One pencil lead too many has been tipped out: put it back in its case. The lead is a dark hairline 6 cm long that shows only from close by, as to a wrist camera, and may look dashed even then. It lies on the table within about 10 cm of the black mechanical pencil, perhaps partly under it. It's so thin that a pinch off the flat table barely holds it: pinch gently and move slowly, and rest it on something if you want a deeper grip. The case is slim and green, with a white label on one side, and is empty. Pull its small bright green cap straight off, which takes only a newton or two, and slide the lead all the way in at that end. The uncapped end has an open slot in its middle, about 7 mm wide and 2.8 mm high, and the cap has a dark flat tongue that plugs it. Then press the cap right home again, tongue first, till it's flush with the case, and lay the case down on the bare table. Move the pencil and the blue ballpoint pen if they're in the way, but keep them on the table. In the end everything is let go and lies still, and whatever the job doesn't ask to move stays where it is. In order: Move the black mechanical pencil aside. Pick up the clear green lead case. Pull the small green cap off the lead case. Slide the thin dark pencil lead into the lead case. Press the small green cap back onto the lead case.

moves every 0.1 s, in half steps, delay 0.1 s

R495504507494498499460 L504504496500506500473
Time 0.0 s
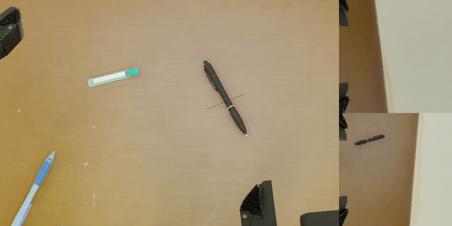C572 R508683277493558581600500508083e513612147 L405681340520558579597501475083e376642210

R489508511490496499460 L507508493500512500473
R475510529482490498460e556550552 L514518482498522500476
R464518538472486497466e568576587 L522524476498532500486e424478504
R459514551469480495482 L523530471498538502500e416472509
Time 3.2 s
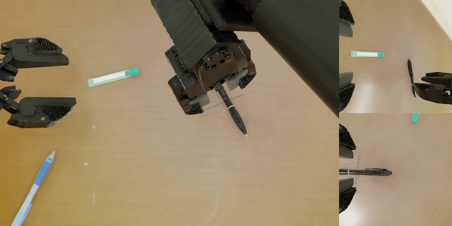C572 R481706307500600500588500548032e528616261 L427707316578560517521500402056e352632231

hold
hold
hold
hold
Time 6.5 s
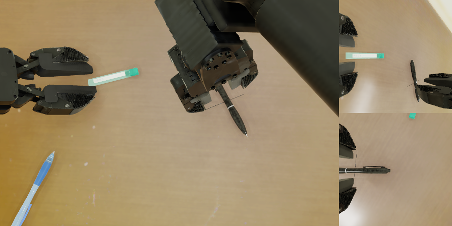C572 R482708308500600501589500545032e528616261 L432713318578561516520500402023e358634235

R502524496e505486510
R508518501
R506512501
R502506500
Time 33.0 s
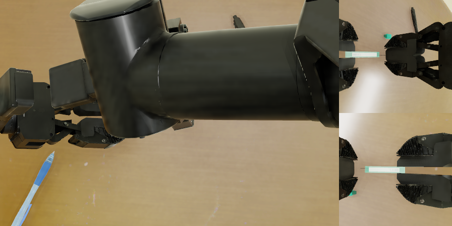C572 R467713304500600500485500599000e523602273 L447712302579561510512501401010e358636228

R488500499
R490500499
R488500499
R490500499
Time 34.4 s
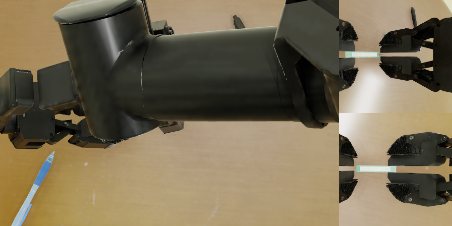C572 R464713304501600500485500599008e520602273 L447712302579561510512501401010e358636228

R518492502
R525488511498500502513
R528486517498498504513
R522488532499500510510 L500494500501500490500
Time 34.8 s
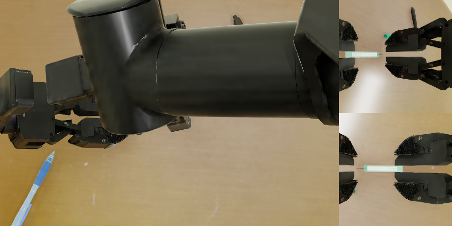C572 R467711305499600499486500599013e524601273 L447712302579561510512501401010e358636228

R510494539498500514505 L498488500502500480500
R506498536499500512500 L498488500500498480500
R504494536501500510500 L498486502502498480500
R501496528499500510500 L502482502503500475500
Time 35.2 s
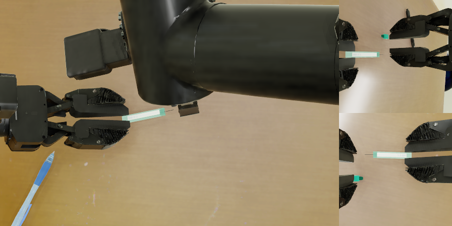C572 R468710311490599498485501599020e529599273 L446711302585552510512500401010e359636228

R503496528501500508500 L498486502502500480500
R504496518 L498484504502498478500
R501498506 L499478508503498474500
R500498504e500508496 L499484506504498479500
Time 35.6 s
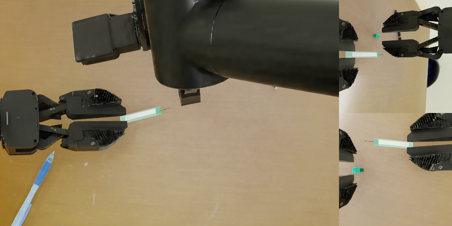C572 R469710314486599498485500599020e530599272 L446708301592538510511500401010e362637229

R500498504 L501482508504498479500
L501478508503498474500
L499484508502498480500
L501490510503498492500
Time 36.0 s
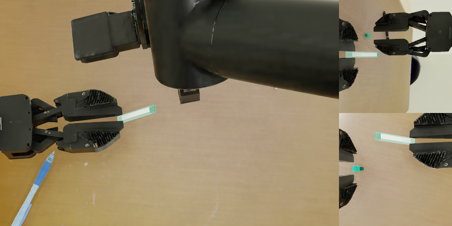C572 R468709315486599498485500599020e530599272 L445706301597524511511499401010e368639232

L501492510
L503494506
L503494506
L503494506
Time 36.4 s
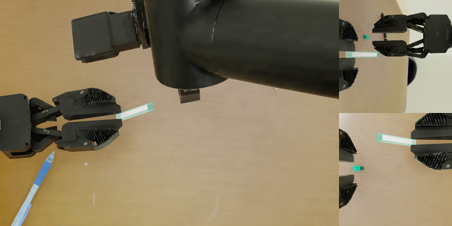C572 R468709315486599498485500599020e530599272 L445705301597522511512500401010e370639234

L502494504
L502496502
hold
hold
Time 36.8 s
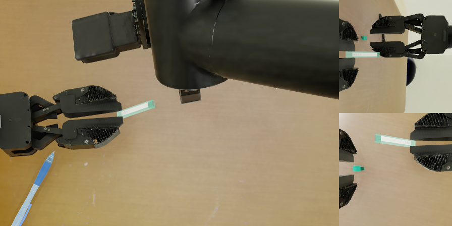C572 R469709315486599498485500599020e530600272 L445705302597521512512501401010e369639233

hold
R496508500 L502508500497500512500
R492516499 L502514502495500527500
R492518499 L504514496498502534500
R496516500 L505512491498502534500
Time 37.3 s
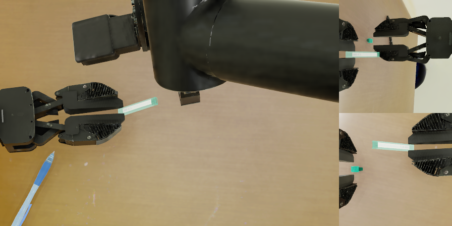C572 R468711314486599498485500599020e529601271 L445706303594533512513500401010e364638231

R500510502 L507512489495502533500
R500506502 L505512491495502533500
R498502500500500498487 L505514493497502532500
R498502500500500498487 L508512495497502532500
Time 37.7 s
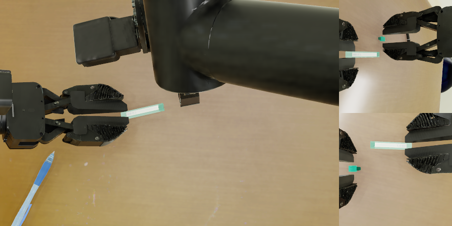C572 R468713315486599498485500599019e529602271 L446710303583555511513500401010e358635228

R498502500500500500490 L506510497498502520500
L506506501
L500512500
L500510500
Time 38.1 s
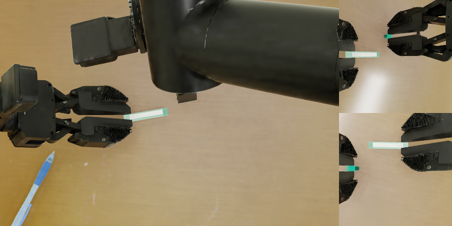C572 R467713314486599498485500599009e528602271 L447712302576564509512500401010e357635229

R504498496 L500504500
R503496490500500498500
R503492475499502492500
R503490468501502490500
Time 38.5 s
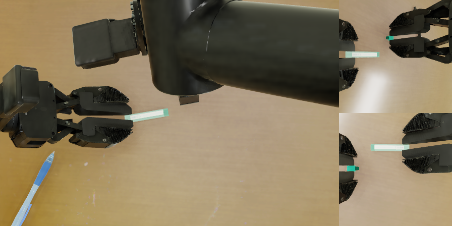C572 R468712313488599498486500599009e529601271 L447712302576564509512500401010e358635229

R499492474501498494500
R499498476501498494500
R508502479501500492500
R504504477499500494500
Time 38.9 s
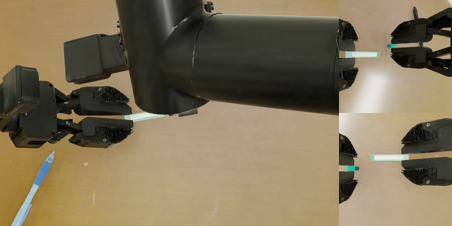C572 R469711309492600499487500599009e529601271 L447712302576564509512500401010e358635229

R500504478499500494500
R500504484
R498506484e499512494
R504506485e501512494
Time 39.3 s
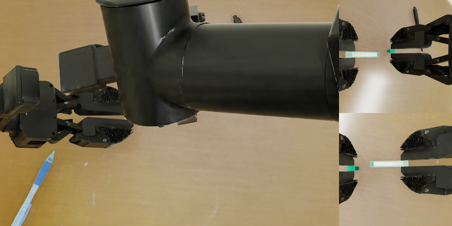C572 R469711306496600500487500599009e528602271 L447712302576564510512500401010e358635229

R495504487
R486500498
R488500499
R494498501
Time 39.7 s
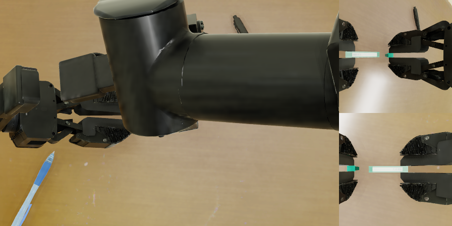C572 R468712304496600499487501599009e528603271 L447712302576564510512500401010e358635229

hold
R498498502
R498498502
R496498502
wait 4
R496500500502500498500
R494500503
R492500499
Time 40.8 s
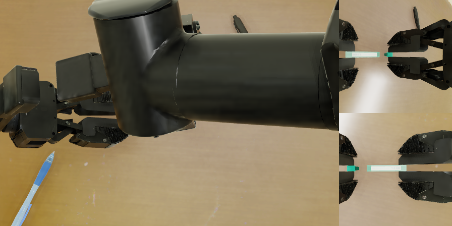C572 R467712305497600500487500599009e527603271 L447712302576564510512500401010e358635229

R496500498
R494500499
R492502497
R492502497
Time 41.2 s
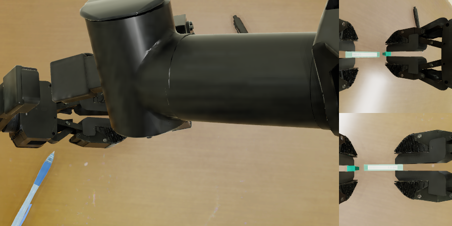C572 R466712305497600500487500599009e525604271 L447712302576564510512500401010e358635229

R492502497
R492500497498498502500
R492502497499498506500
R490502497499500510500
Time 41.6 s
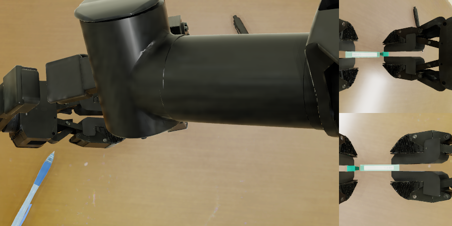C572 R465712304496600500487500599009e525604271 L447712302576564510512500401010e358635229

R486500498498500514500
R486498498499498510500
R488498497
R486498498
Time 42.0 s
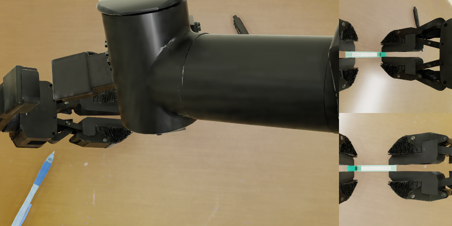C572 R464713304490599498487500599009e527605270 L447712302576564510512500401010e358635229

R486498498
R492500499
R494500499
R494500499
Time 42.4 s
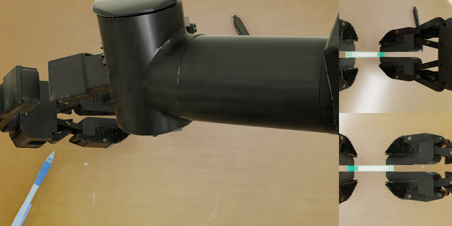C572 R463713304490599499487500599009e527605270 L447712302576564510512500401010e358635229

R494498499
R494498499
R494500499
R494500499
R494498499
R496498498500500500516
R496498498500500500516
R498498500500500500513 L500500500500500500517
R508500499498502500505 L500498500500500500517
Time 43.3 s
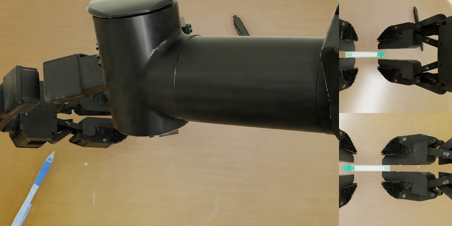C572 R461712304489599499486500599021e526605270 L447712302576564510512500401011e358635229

R510496501 L500498500500500500514
R514492502 L502498502500500498506
R521476504500500498526 L500492502
R529464507502500498526 L496486500
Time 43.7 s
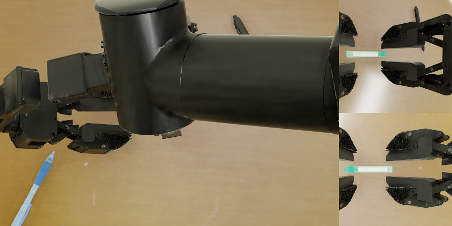C572 R463711303489599498487501599026e528604270 L447713302576564509512500401026e357635229

R537450510502500500520 L486470500500500500524
R541442508500500500509 L478458500502500500524
R529454509 L476456501502500498519
R513472507 L480464498500500498508
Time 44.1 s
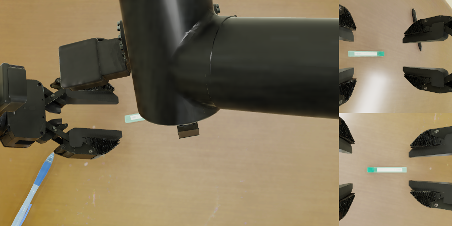C572 R470702305489599498487500599049e535598270 L444708301576565509512500401045e354633228

R506486501 L484470500
R508490503 L488474501
R508490503 L490480501
R506492501 L492484501
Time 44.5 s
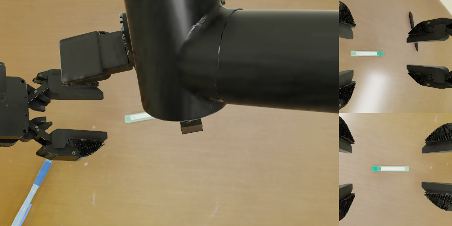C572 R471699305489599498486500599049e537596270 L440703301576564509512500401050e350631226

R504496504 L492484501
R504498502 L492484501
R504498502 L492482501
R504498504 L494484501
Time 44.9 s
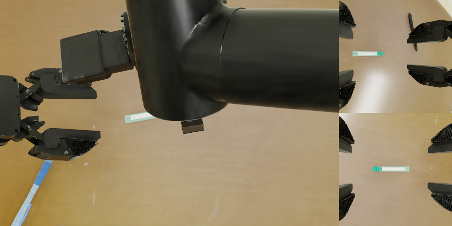C572 R471699305489599498486500599049e538596270 L439701301576564509512500401050e349630226

R502498502 L498488502
L500494502
L500494502
L500494502
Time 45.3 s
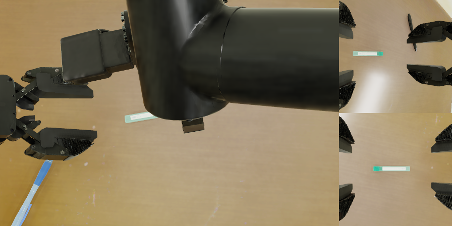C572 R471699305489599498486500599049e538596270 L438700301576564509512500401050e348630225

L500496502
hold
hold
hold
hold
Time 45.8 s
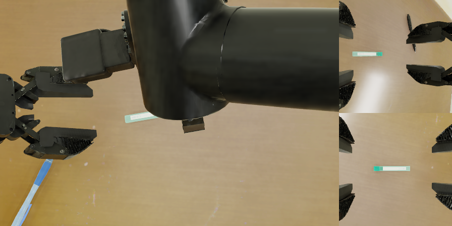C572 R471699305489599498487500599049e538596270 L438699301576564509512500401050e348630225

hold
hold
hold
hold
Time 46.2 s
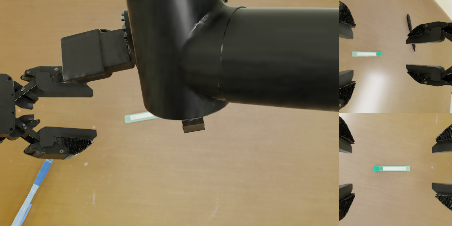C572 R471699305489599498487500599049e538596270 L438699301576564509512500401050e348630225

hold
hold
hold
hold
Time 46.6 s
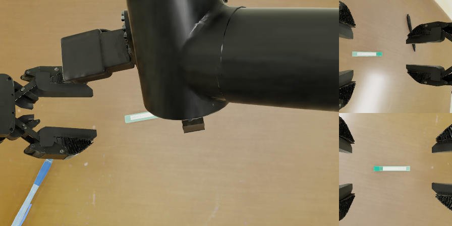C572 R471699305489599498487500599049e538596270 L438699301576564509512500401050e348630225

hold
hold
hold
hold
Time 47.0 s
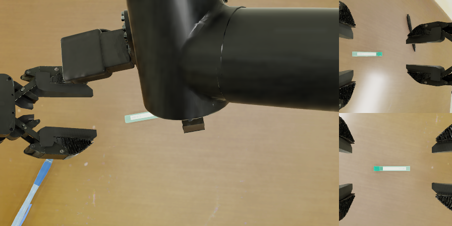C572 R471699305489599498487500599049e538596270 L438699301576564509512500401050e348630225

done
